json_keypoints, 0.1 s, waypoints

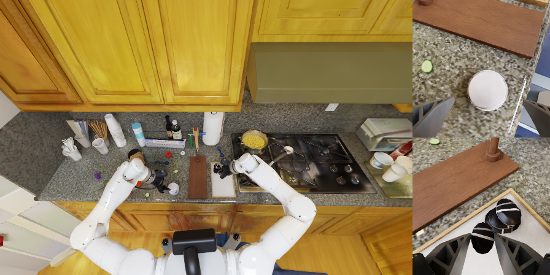R 544 -156 82, 37 46 -81, 77 -63 0, 25. L 461 182 97, 13 -45 -88, -96 -29 1, 77. Camera -87 -37 1111, 67 -4 -74, -6 -100 -1
{"right": {"points": [499.1, -211.3, 178.7, 526.4, -142.1, 81.8, 561.5, -170.8, 81.8]}, "left": {"points": [445.3, 235.8, 203.1, 414.7, 167.8, 97.5, 507.2, 195.5, 96.9]}}

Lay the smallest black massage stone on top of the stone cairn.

{"right": {"points": [522.6, -203.7, 183.8, 561.8, -144.0, 86.9, 576.8, -157.2, 86.9]}, "left": {"points": [445.0, 236.9, 201.6, 414.4, 167.3, 96.7, 508.3, 195.4, 96.4]}}
